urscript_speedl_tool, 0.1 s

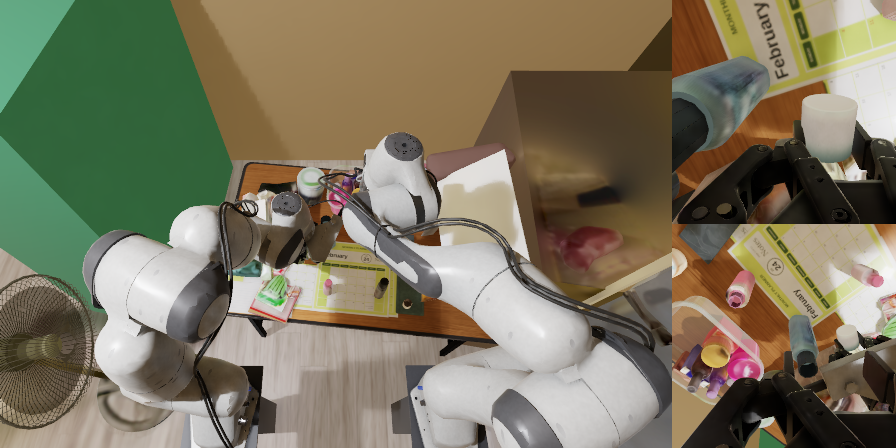R 72 890 483, -15 98 10, -70 -3 -71, 56. L -79 1121 495, 9 99 9, -42 12 -90, 38. Camera 1207, 1 88 47, 100 -1 0

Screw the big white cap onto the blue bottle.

speedl(in_tool([0.000, -0.025, 0.000, -0.02, 0.04, 0.04]), a=5) # right
rq_move(92) # right
speedl(in_tool([0.053, -0.031, -0.087, 0.21, 0.20, -0.32]), a=5) # left
rq_move(254) # left
